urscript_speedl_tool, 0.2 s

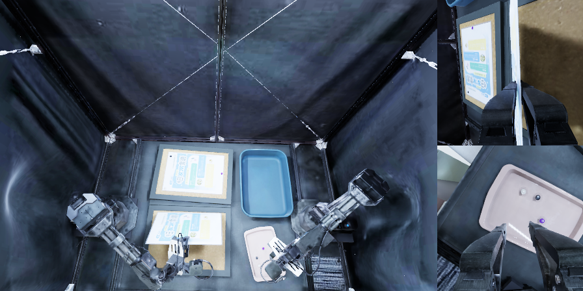R 260 1105 21, -24 95 -20, -63 0 78, 26. L -94 1067 102, 36 66 65, -1 70 -71, 1. Camera 1238, 3 90 44, 100 -3 0

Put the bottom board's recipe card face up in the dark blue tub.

speedl(in_tool([0.003, 0.002, 0.002, 0.00, 0.00, 0.00]), a=5) # right
rq_move(152) # right
speedl(in_tool([0.001, 0.002, 0.002, 0.00, 0.00, 0.00]), a=5) # left
rq_move(255) # left
